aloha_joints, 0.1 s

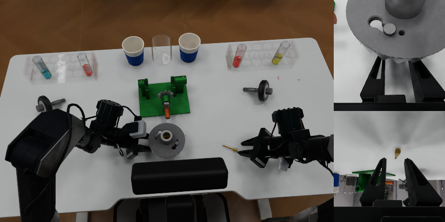R joints 7 93 -26 -4 29 132, 242 -228 32, 30 52 -80, -88 48 -1, 25. L joints -27 122 -44 -25 -52 48, 279 47 25, -4 -86 -50, -100 5 0, 28. Camera -31 16 819, 47 -2 -88, -7 -100 -1
[-0.469, 2.121, -0.771, -0.438, -0.909, 0.844, 0.30, 0.115, 1.620, -0.453, -0.077, 0.498, 2.297, 0.26]

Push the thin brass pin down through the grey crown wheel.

[-0.469, 2.121, -0.771, -0.438, -0.909, 0.844, 0.00, 0.170, 1.679, -0.417, -0.182, 0.468, 2.341, 0.26]
